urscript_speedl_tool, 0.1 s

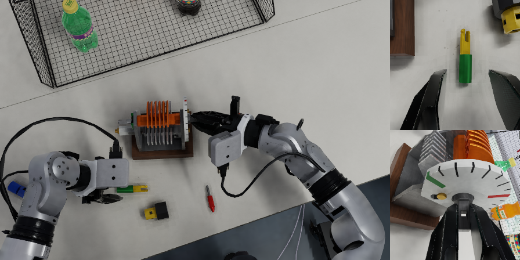R 3 804 286, -89 31 34, -3 -78 63, 10. L -148 878 176, 50 86 2, 3 1 -100, 40. Camera 917, 0 95 31, 100 0 0

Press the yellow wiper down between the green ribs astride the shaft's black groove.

speedl(in_tool([0.000, 0.000, 0.000, 0.00, 0.00, 0.00]), a=5) # right
rq_move(255) # right
speedl(in_tool([-0.011, 0.005, 0.034, 0.00, 0.00, 0.00]), a=5) # left
rq_move(132) # left
